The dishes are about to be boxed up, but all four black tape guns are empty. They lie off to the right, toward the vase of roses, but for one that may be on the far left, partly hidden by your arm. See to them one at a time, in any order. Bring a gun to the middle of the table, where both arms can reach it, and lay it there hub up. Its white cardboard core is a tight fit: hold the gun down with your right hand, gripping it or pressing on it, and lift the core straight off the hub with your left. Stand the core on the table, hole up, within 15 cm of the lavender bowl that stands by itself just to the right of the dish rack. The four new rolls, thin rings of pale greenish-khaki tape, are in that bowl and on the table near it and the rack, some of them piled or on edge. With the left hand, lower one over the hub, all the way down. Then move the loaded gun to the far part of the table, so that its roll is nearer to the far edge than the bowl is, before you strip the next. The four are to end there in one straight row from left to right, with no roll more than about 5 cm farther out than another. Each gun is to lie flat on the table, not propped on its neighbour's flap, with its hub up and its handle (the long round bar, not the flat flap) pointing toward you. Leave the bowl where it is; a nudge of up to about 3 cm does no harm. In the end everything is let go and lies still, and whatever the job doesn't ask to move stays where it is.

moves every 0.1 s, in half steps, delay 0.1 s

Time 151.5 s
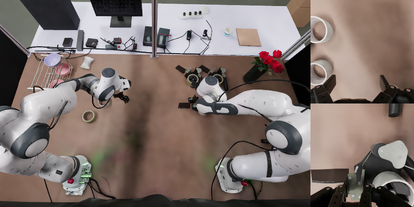C568 R571772360500600500600501493029e625634284 L442758363500600499588499453088e385630279

R301484547496550498490
R301482549497550496490
R300480550499550497490
R299478552499550497490
R308480551499546497490
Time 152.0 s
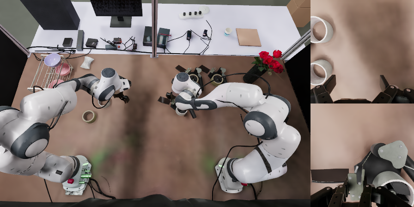C568 R532773366499600499592500460029e611648298 L442758363500600499588499453088e385630279

R318482549499544497490
R350494546499536497490
R377502542499530497490
R417510535499520497490
R448514529498514499490
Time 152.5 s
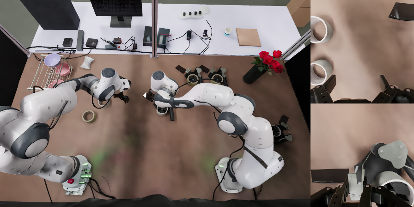C568 R504778371500600499581499442029e595664305 L442758363500600499588499453088e385630279

R474506522500508500490
R490494518
R498480512
R502482508
R501482507
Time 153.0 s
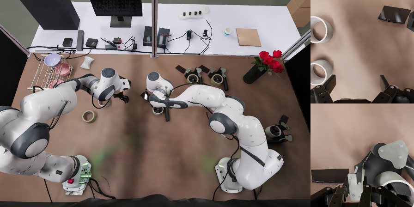C568 R499784373500600499578499438029e590672306 L442758363500600499588499453088e385630279

R501482507
R501482507
R501482507
R501482507
R501482507
R502482505
R501482503
R501482498
R502484496
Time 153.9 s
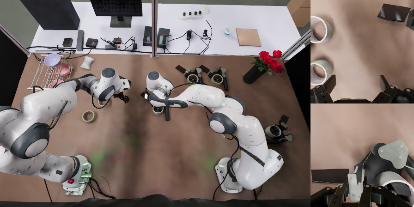C568 R499783374500600499578500437029e589673307 L442758363500600499588499453088e385630279

R501486494
R500490491
R500490491
R502492492
R503494495
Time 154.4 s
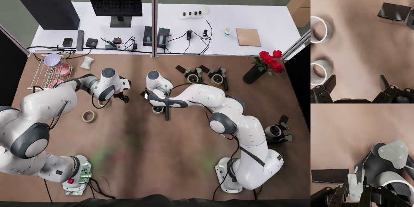C568 R499782374500600499578499437029e589673307 L442758363500600499588499453088e385630279

R505496496
R505500496
R505502496
R505502496
R504502497
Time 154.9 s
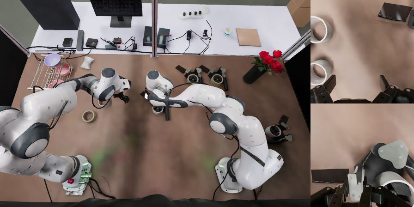C568 R499781374501600499578499438029e590672306 L442758363500600499588499453088e385630279

hold
hold
hold
hold
R496500500
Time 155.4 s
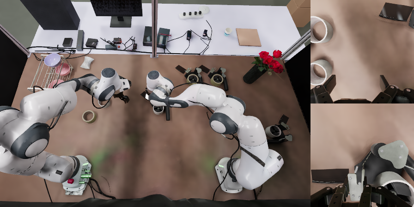C568 R500781374501600499578499438029e590672306 L442758363500600499588499453088e385630279

R494500499
R496502500
R496502500
hold
R497504501
R499504502
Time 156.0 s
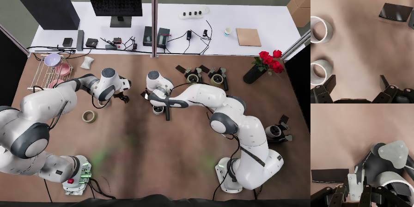C568 R500781374500600499578499438029e590672306 L442758363500600499588499453088e385630279

R499508502
R499514502
R499514502
R497514501
R496512503500500500519
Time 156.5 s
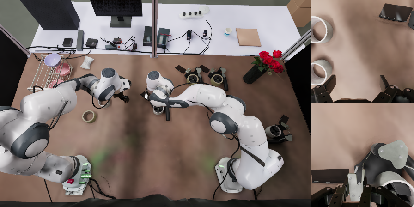C568 R500782373500600499578499438029e590672306 L442758363500600499588499453088e385630279

R496510503500500500519
R495510504500500500519
R495510504500500500511
R495510504
R495510504
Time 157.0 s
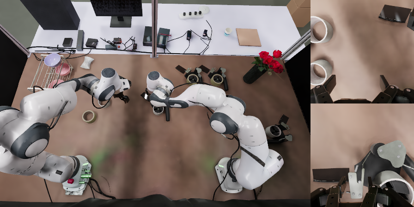C568 R500782373500600499578499438048e590672307 L442758363500600499588499453088e385630279

R495508504
R495508504
R495508504
R496506503
R497504501
R497492501
R498480499
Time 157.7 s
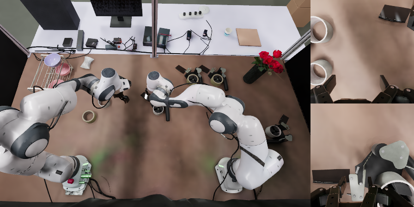C568 R499784374500600499578499438048e590673307 L442758363500600499588499453088e385630279

R502448496
R507422495
R519420481503494495500
R529426468505490491500
R546450445512482486500
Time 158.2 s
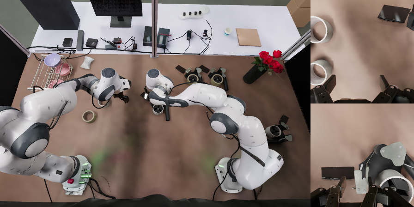C568 R498775375499600501579502439048e590669305 L442758363500600499588499453088e385630279

R563476427517474482500
R580492412526466478514
R592498407533462477514
R602496401537458477513
R610492398541460479500
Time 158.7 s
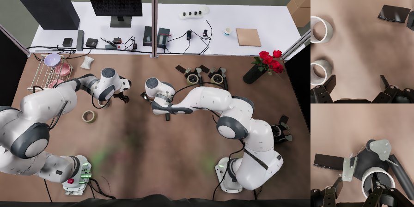C568 R503774365506599513590500456062e592659298 L442758363500600499588499453088e385630279

R613488397544460483500
R614486396543462487500
R611486396541462491500
R607486399538464493500
R596486411532470495500
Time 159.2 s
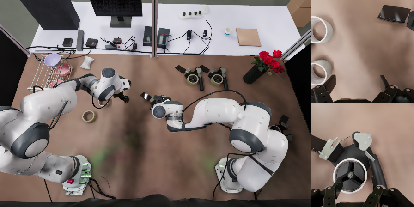C568 R517777347507590543599499486062e597644284 L442758363500600499588499453088e385630279

R583484422528474499500
R566482442521482500500
R553482456515488501500
R540490472510494503500
R531498481507496504500
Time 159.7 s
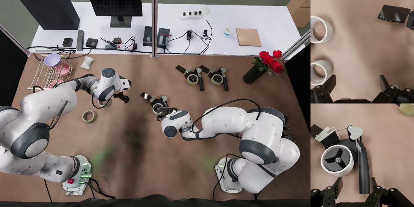C568 R525777339503584553600498498062e600638276 L442758363500600499588499453088e385630279

R526504485504500505500
R524506486
R521504486
R519502485
R518502485
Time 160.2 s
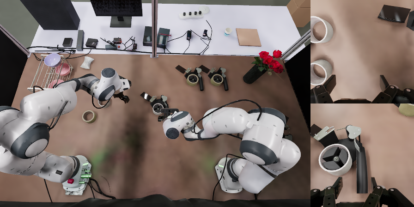C568 R527778338502584555600498499062e600637276 L442758363500600499588499453088e385630279

R517502486
R517502486
R518502487
R518500487
R514496492
R507490495
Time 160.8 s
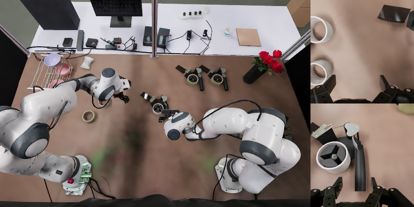C568 R529779336501584555600499499062e601637275 L442758363500600499588499453088e385630279

R503486499
R502486501
R502492501
hold
hold
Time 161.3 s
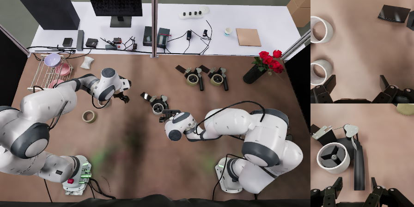C568 R529777336501583556600500499062e602636274 L442758363500600499588499453088e385630279

R500504500
R499504502
R497504501
R497504501
R497504501
R497504501
R497504501
R497504501
R501506503 L503500499
R503508504501498498500 L505500498
R503518506 L523504499
R502528508 L542508498
R501544510 L582514499
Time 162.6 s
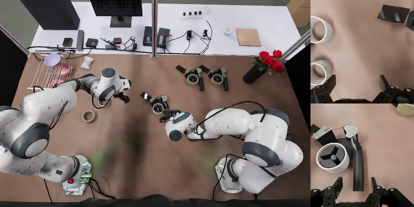C568 R530778337501583556600499500062e601637275 L443758362500600499588499453088e386631279

R496554511 L614522503
R492560514 L655532512
R487562516 L680546516
R484556516 L698556521
R483546514 L704562522
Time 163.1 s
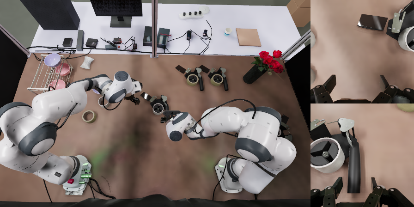C568 R532786338501582557600498500062e598640278 L464759360502600501588499452088e392634284

R483532511 L703562524495498504500
R485518508 L700560527495498504500
R485510506 L681556528497498505500
R488504505 L662552529
R488504505 L625552529500496504500
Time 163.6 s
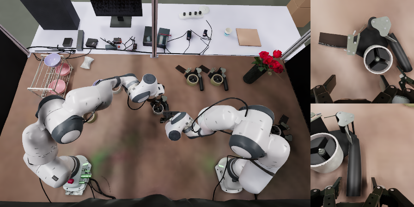C568 R531790339502583556600498500062e595643281 L500766358502600499587498451088e409649296

R489504503 L595554531500496504500
R491506504 L556556531500496504500
R494506503 L532558529500496504500
R496506503 L513552526502496505500
R497504501 L506544522502496505500
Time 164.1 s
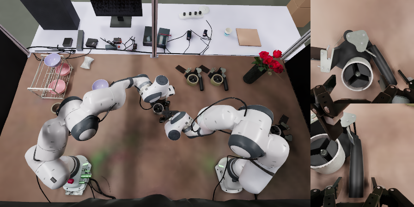C568 R530791340501583556600499500062e594644281 L514773360502600498587497451088e419662300

L506534519502496505500
L507524517503496504500
R501498498500500500460 L506520515503496504500
R501498498500500500460 L506520515503498504500
R503498499500500500460 L504520514503498504500
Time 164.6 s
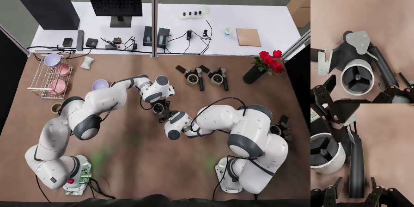C568 R529791340501583556600499500051e594644282 L514775360502600498588497452088e420664301

R503498499500500500460 L504520514503498504500
R503498499500500500468 L505518512
R503498499500500500468 L504514509
R503498499500500500468 L503508506
hold
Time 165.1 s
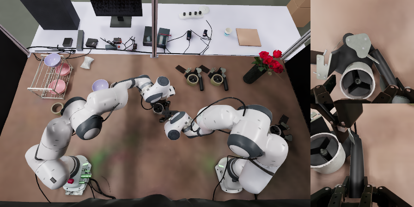C568 R529791340501583556600499500033e594644282 L515778362501600499588499453088e421667302

hold
L498494499
L496496498
L497498496
L496498495
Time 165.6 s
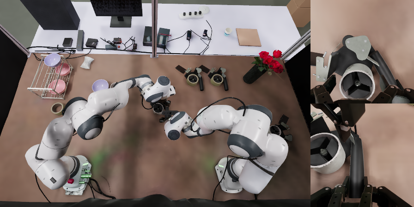C568 R529791340501583556600499500033e594644282 L515778363500600499588499453088e421668302

L496498495
L495498497
L495498497
L495498497
L495498497
L495498497
L495498497
L495498497
L495498497
L496498498
L496496498
L498496499
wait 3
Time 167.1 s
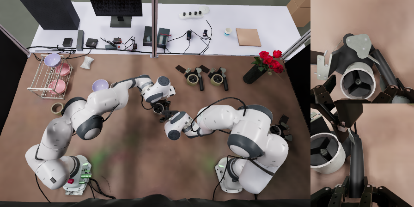C568 R530791340501583556600499500033e594644282 L515777362500600499588499452088e421667302

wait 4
L502504501
L502506501
L502516501
L502526501
L504536502
L505546503
L509546505
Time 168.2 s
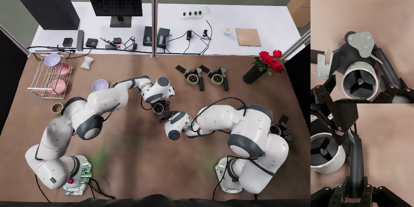C568 R530791339501583556600499500033e594644282 L513780361499600498588500453088e421667302

L511546506
L509538500
L507532495
L503528486
L498526478
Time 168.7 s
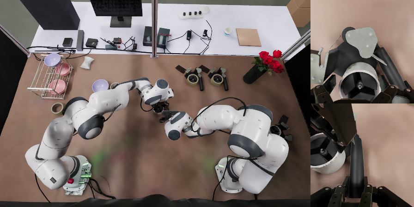C568 R530791339501583556600499500033e594644282 L513785361500600498588499453088e421668303

L494524474
L492518473
L494508478
L495500484
L499494490
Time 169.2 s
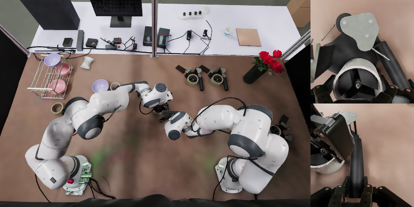C568 R530791340501583556600499500033e594644282 L512789357500600498588499453088e421668302

L498494495
L500496496502500501460
L500496496502500501460
L500498496502500501460
L499500497502500501460
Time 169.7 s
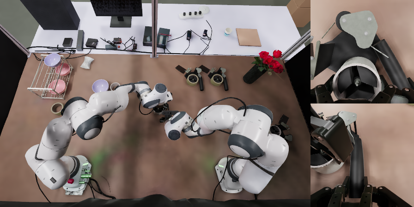C568 R530791340501583556600499500033e594644282 L511789356500600499588499453085e421667302

L499500497500500500460
L499500497500500500460
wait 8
L501498498
L501496498
L501486498
L501474498
L501460498
L501448498
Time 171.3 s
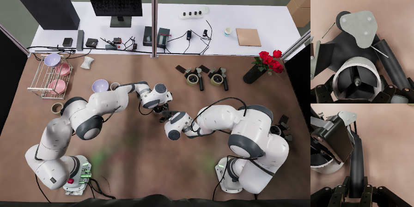C568 R529791340500583556600500500033e594644281 L511788356500600499588499453085e421666302

R503504499 L504436497
R505508498 L505428496
R507514495 L507416492
R508520493 L510408490
R512526491 L511406488
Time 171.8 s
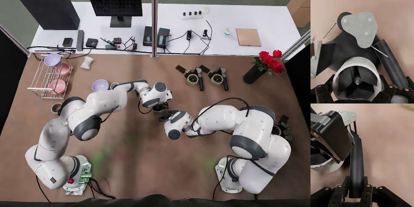C568 R529789340501582557600500499033e595643281 L511780357500600501588500453085e419662300

R501518494 L503422490
R492504498 L497446494495500502490
R487496500 L496466495493500501490
R487496500 L488474498493500501490
R487496500 L480474498492500498490
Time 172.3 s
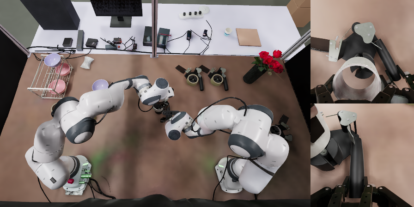C568 R531791340502583556600499498033e595644282 L511769356499600502588502453085e416656297

R487496500 L450480505492500498490
R487496500 L419486511492500498490
R488496500 L375492516495502497490
R489498499 L347494521496504495490
R494498499 L320496521496504495490
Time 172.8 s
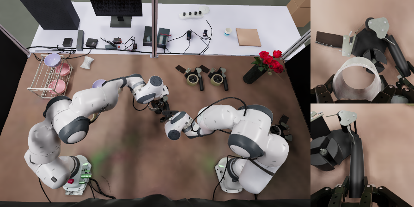C568 R530791340502583556600499499033e594644282 L499767358498600501589503454085e410651296

L305494519496504495490
L299492518497504494490
L299492518497504494490
L302492520498504495490
L306490522501504494490
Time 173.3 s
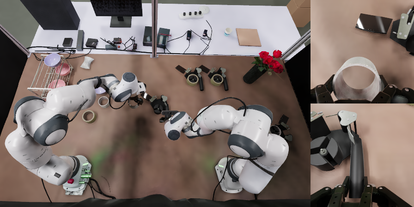C568 R529791339501583556600499500033e594644282 L460769363497600499589502454085e394638290

L312490523501504494490
L316490525501504494490
L316490528501504494490
L317490530501506494490
L318492533501506494490
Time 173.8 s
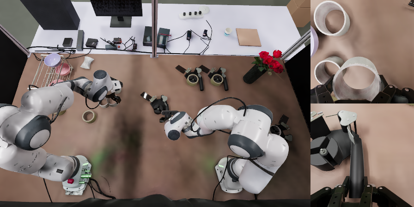C568 R529791339501583556600499500033e594644282 L417769367498600498589501455085e381631283

L319492536503506495490
L334492537503504495490
L346492537503504495490
L381490535503506495490
L407490533503506495490
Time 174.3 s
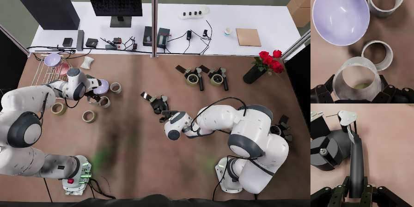C568 R529791340501583556600499500033e594644282 L382770370498600497589501455085e374630280

L447490530505506496490
L473490529505506496490
L493500526505506496490
L503510524503506495490
L504534523503506495490
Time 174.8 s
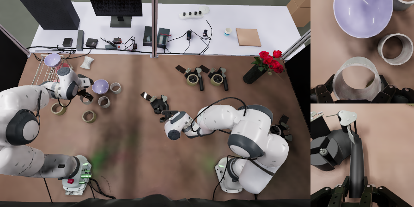C568 R530791340501583556600499500033e594644282 L374770371498600497590501455085e371630281

L503554524503506495490
L504574527503506495490
L502588530502506496490
L502586533500506496490
L501578535500506496490
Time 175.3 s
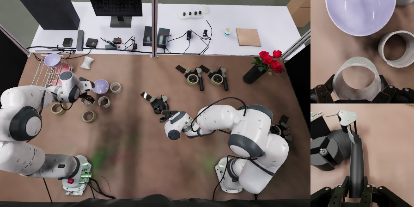C568 R530791340501583556600499500033e594644282 L374779370499600499589500455085e371631285

L501556537502506496490
L500536538502506496490
L499518540502506496490
L500508541502506496490
L499506543502506496490
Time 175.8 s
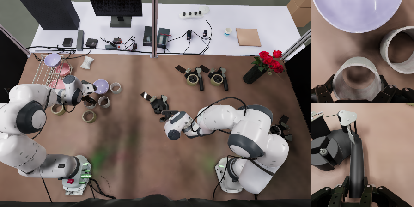C568 R530791340501583556600499500033e594644282 L374787369499600498589500455085e372635292

L500506541502506496490
L500506541502506496490
L501508537
L501508528
L504508518
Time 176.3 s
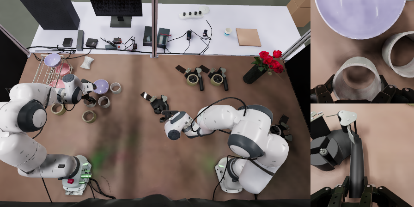C568 R530791340501583556600499500033e594644282 L374787373500600499588499453085e371636293

L504504509
L504498500
L504494497
L501492494
L499492493
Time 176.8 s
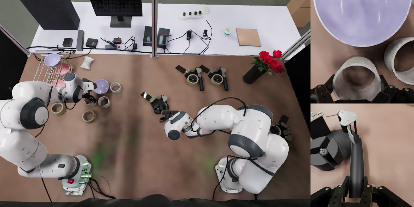C568 R529791340501583556600499500033e594644282 L374789375501600499588499452085e371637296

L498494495
L498494495
L499494493
L501494494
L501494494
R500500500500500500514 L501494494
R500500500500500500510 L499496493
R500500500500500500510 L498502495
L498508495
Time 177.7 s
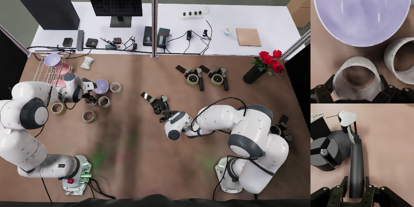C568 R529791340501583556600499500041e594644282 L374788375501600499588499453085e371637296

L498512495
R503504499 L500512496
R503504499 L499510497502500501514
R503504499 L500510500
R501504498 L499508502
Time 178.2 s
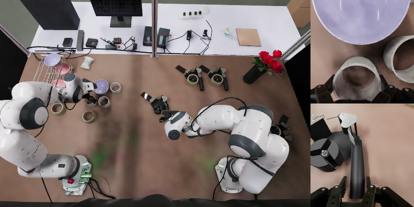C568 R529790340500583556600500500042e594644281 L374789374501600498588499453086e371637295

R502504496 L501508503
R502504496 L501508503
R501504498 L501508503
R501504498 L501508503
R501504498 L501508503
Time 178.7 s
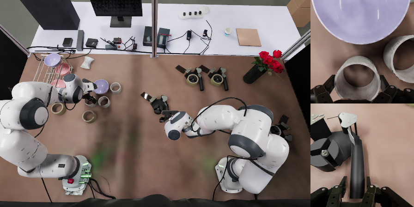C568 R529790340501583556600500500042e594644281 L374789374501600499588499453088e371637295

R501504498 L501506503
L500506504
L500496504
L498486504
L496454498
L495422493
L490408467
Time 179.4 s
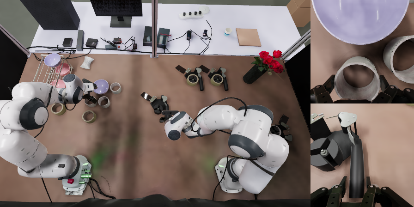C568 R530791340501583556600499500042e594644281 L375787374501600500588499452088e371636293

L482404440
L474416402
L465432372
L462444361496500500460
L460448360496500500460
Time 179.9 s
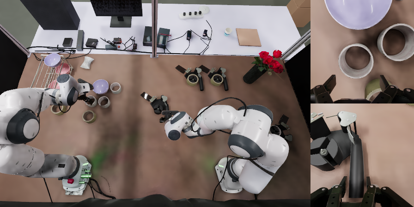C568 R530791339501583556600499500042e594644282 L372776365500600500588500453087e371629280

L468454387498500499460
L475460411498500499460
L483478443501502498475
L490494465498502499484
L490504481
